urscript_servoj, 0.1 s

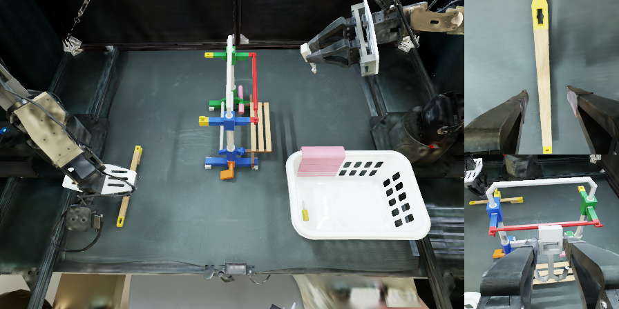R joints -14 -47 52 32 15 -34, 44 -145 300, 7 94 -33, 100 -7 2, 21. L joints -42 -7 49 4 50 48, -141 285 45, 7 -1 -100, 6 100 -1, 37. Camera -399 -5 674, 50 2 -87, 1 -100 -2
servoj([-0.2461, -0.8141, 0.9078, 0.5502, 0.2700, -0.5999]) # right
rq_move(163) # right
servoj([-0.7344, -0.1234, 0.8510, 0.0704, 0.8763, 0.8310]) # left
rq_move(97) # left

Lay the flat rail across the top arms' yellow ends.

rq_move(255) # right
servoj([-0.7190, -0.0849, 0.8745, 0.0778, 0.8087, 0.8319]) # left
rq_move(99) # left
